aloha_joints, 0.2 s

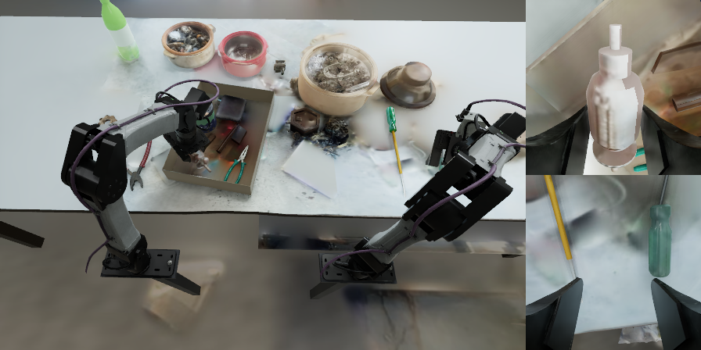R joints -48 96 73 -38 -21 -32, 289 -566 108, 56 -9 -83, -17 -98 -2, 70. L joints -23 106 76 -51 -18 -65, 338 189 54, 26 23 -94, 68 -73 1, 48. Camera -150 -46 845, 46 1 -89, 2 -100 0
[-0.407, 1.846, 1.324, -0.890, -0.316, -1.134, 0.55, -0.839, 1.681, 1.271, -0.672, -0.366, -0.565, 0.80]

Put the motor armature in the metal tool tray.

[-0.414, 1.833, 1.302, -0.853, -0.347, -1.126, 0.04, -0.926, 1.807, 1.456, -0.746, -0.458, -0.673, 0.80]
